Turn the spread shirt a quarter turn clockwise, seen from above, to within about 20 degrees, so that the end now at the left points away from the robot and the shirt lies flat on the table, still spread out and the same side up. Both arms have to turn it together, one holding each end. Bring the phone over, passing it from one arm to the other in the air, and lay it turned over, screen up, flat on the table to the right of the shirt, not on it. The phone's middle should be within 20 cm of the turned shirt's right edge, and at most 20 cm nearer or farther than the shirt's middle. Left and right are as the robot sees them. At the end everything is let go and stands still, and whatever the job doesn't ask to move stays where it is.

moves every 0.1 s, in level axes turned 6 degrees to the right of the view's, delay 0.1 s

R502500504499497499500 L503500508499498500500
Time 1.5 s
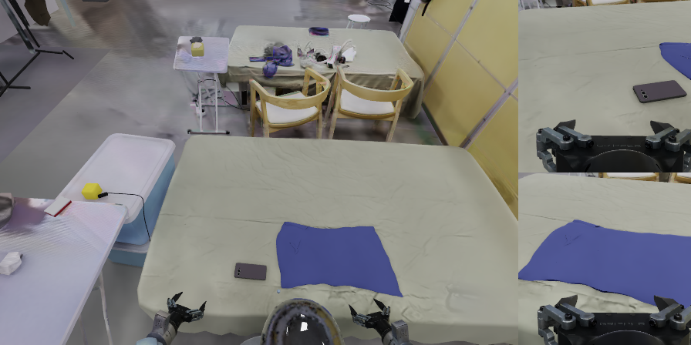C558 R589643304475561575595499533104e591602160 L426644292519561577598496479104e442604149

R505500507498494498500 L505499516497496500500
R514501516497488495500e560490524 L518496534495491500500e412476518
R521503521495483493500e578482537 L526496548493487500500e354455547
R530507523494481491486 L545508549486484500486e344471593
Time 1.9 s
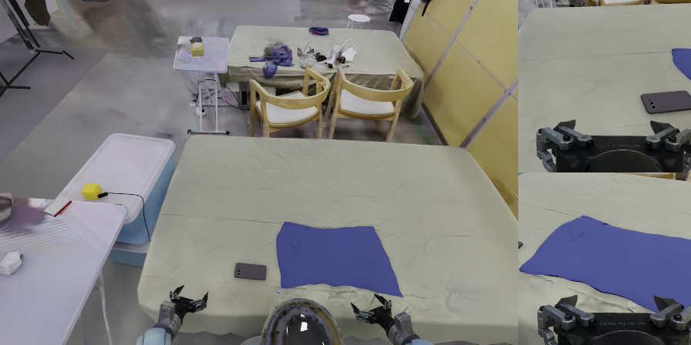C558 R592643309466566567587495548104e608599169 L427640303511561579599496489104e430606156

R534508524494481491486 L557517550481480500486e371510642
R538509524494481491480e563465554 L568525545476477501479e416549677
R541510523494480491488e555460556 L576532539471474504486e469576699
R543514519494480491483 L582539531469476505482e425491758
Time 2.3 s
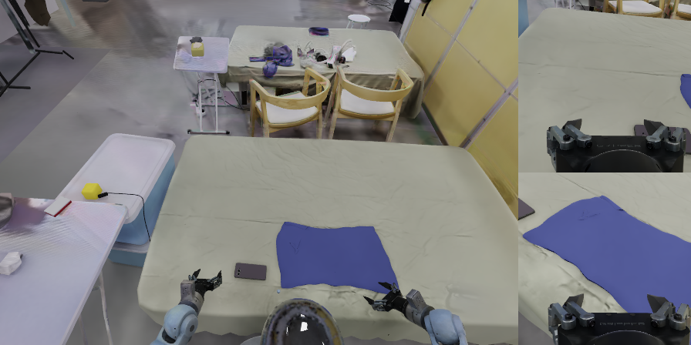C558 R605646318457575550568490573083e634588189 L439640320503563578598485508082e406609181

R529511511496490495488 L574533518470483510487e415428770
R529511510496490495492 L571536508467483515492e439344812
R531515510494483493488 L553549494467483521488e479320795
R542515517494481490490 L529563487467480528490e515315771
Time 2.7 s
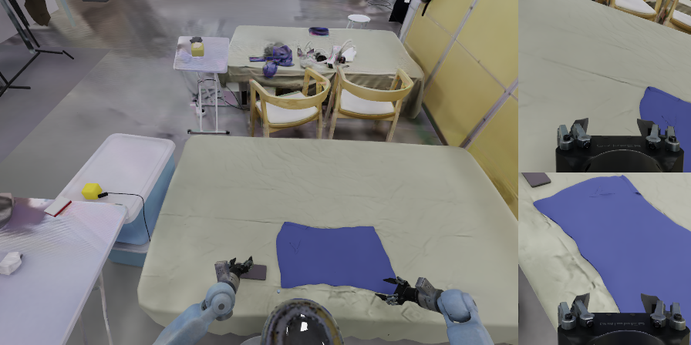C558 R617650323455582535548489587069e645574208 L480636335519565574593464508068e399612227

R540518512493481491483 L507573485470478536483e547316743
R539519510493481491488 L492575490475478540488e574327711
R538521507493481490489 L482570498483478542489e596346674
R538524502492481488494 L481559510492480540495e609375634
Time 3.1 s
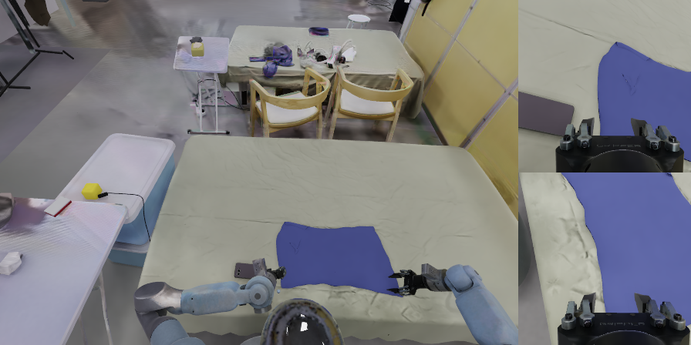C558 R629656330456588517520491598052e649551237 L508652326514583554594472519051e411593275

R530527495492483489500 L488542519501485532500e605413589
R521524496494485492500 L509523522506493519500e584459545
R512515498496490495500 L519513510503499506500
R507508501498494496500 L516509501
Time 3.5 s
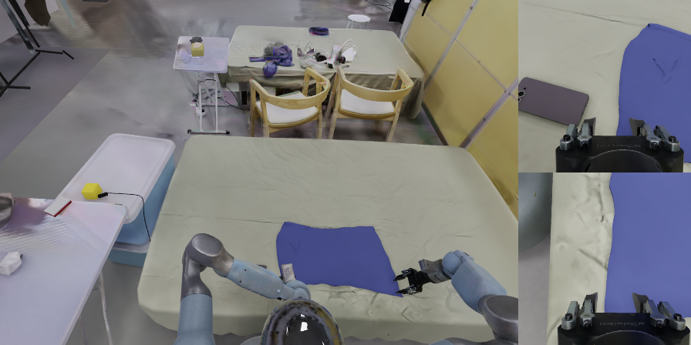C558 R637664329466594500497499600049e643538260 L511664331484582555595498530049e439571301

R504504499499497498500 L507506499
L502503499
hold
hold
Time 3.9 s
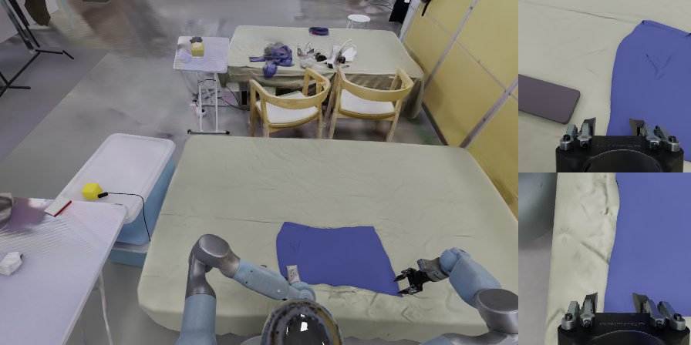C558 R638665328467594499495500600049e641539264 L513665331484582555595498530049e442573302

hold
R497510500 L497511503
R494521499 L495520506
R494529497 L494528507
R495531497499501500500 L495531506
R498522498 L497523503
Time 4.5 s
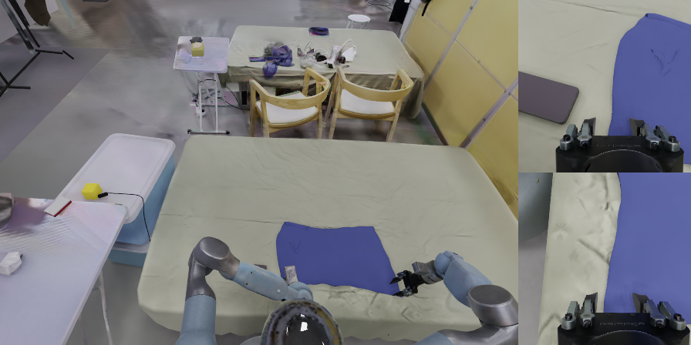C558 R636675328467595499495500600049e640542267 L511675333484582555595498531049e442577301

R500512499e501510501 L499513501
R500506499500501500460e502506497 L500506500500501500460
R500503499500501501460 L500503500500501500460
R501503494499500500463 L497503498499500501461
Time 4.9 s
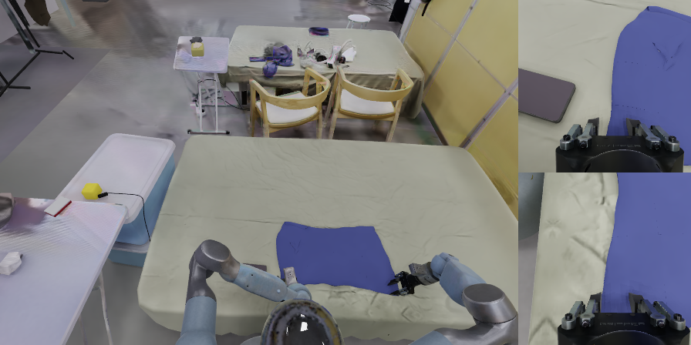C558 R636677329467594499495499600022e639545269 L511677334484582555595498531023e442579300

R501504496499501499479 L499504498499501501477
R500503498500501500491 L503502498499501500489
R500502498500500500492 L503501498500501500489
R500502498500500500492 L502501498500501500489
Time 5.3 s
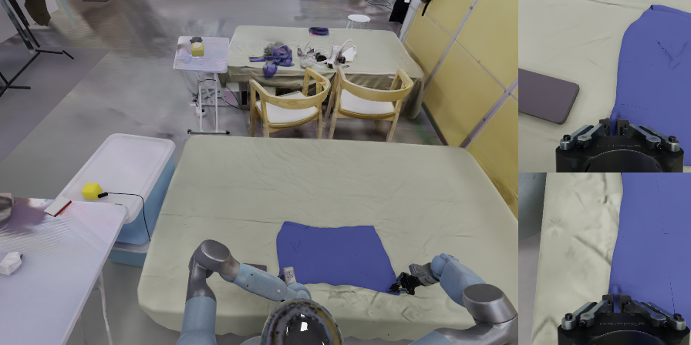C558 R636678329467594499495499600009e639545269 L510678334483582555595499531012e442579300

R499501498 L502501498
R499501498 L502500498
R500500498 L502500498
L502500498
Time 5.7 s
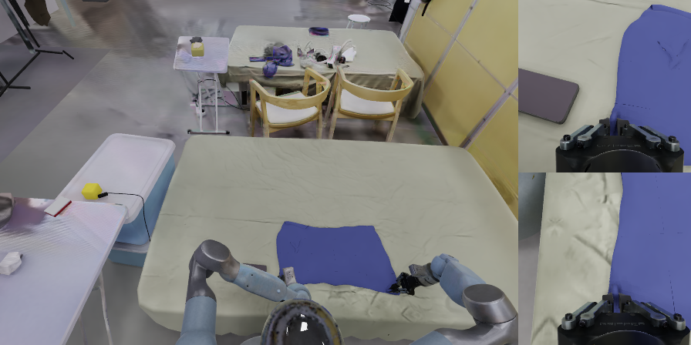C558 R636678328467595499496499600009e640545268 L510678334484582555595499530012e442579300

L502500499
L502500499
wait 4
R498500500500501500492 L501500504
R498500500500502500492 L501500509500502499490
R496499500500505501492 L500498524500505500490
R493498500500508501492 L498495536500508500490
R489497500500511500492 L493494551501509502490
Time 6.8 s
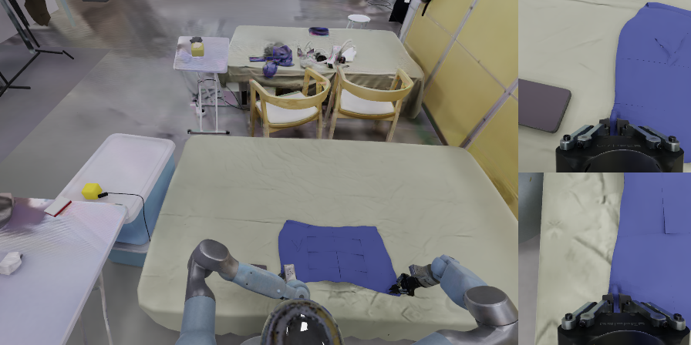C558 R635678328467594500502500600009e641544266 L513678340489583555598498521011e440578300

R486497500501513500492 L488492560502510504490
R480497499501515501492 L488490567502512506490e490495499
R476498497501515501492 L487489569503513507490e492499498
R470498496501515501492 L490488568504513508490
